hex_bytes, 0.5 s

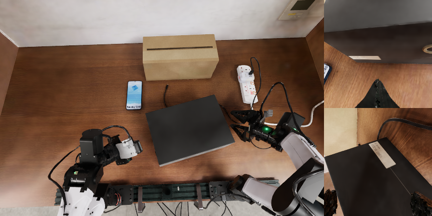R 286 693 212, -65 49 58, 22 85 -48, 71. L -111 676 119, 63 63 46, 36 29 -89, 0. Camera 793, -1 93 36, 100 1 0

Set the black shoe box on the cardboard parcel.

82E8238118197B189A3857F784481B798803848FFF
